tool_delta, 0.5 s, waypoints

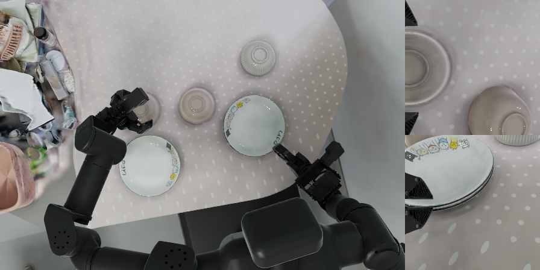R 253 1483 4, -40 81 43, 55 59 -59, 11. L -202 1483 144, 33 91 26, 61 0 -79, 107. Camera 1540, 0 100 4, 100 0 0

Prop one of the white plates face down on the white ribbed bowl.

R499500509500500499499 L503506479500502493437
